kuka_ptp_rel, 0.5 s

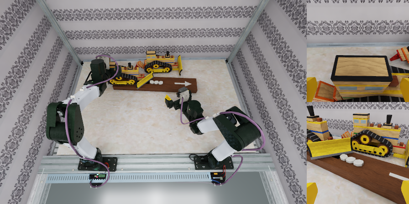R joints 28 94 21 68 3 0, 358 -117 131, 89 44 -10, 44 -90 1, 93. L joints -3 97 65 9 -4 -2, 511 263 195, 91 -2 -41, -3 -100 0, 92. Camera -102 2 848, 49 1 -87, -1 -100 -1

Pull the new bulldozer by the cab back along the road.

R: GRIP(92.7)
L: PTP_REL {A1 0.15, A2 0.02, A3 0.33, A4 -0.61, A5 0.19, A6 0.16}
L: GRIP(92.3)
